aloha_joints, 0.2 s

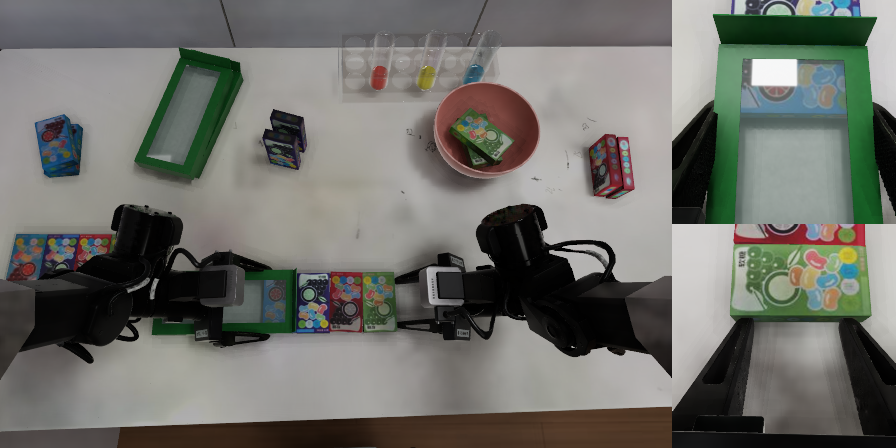R joints 25 116 -39 -18 44 -53, 263 -82 14, 1 79 -62, 100 -1 0, 52. L joints -17 115 -41 -7 -48 64, 268 115 13, -1 -79 -61, -100 1 0, 86. Camera 183 14 622, 30 -1 -95, -2 -100 0
[-0.303, 2.000, -0.713, -0.130, -0.840, 1.109, 0.88, 0.436, 2.019, -0.681, -0.315, 0.760, -0.925, 0.53]

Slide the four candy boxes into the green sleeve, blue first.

[-0.303, 2.000, -0.713, -0.130, -0.840, 1.109, 0.86, 0.460, 2.029, -0.695, -0.330, 0.747, -0.905, 0.52]
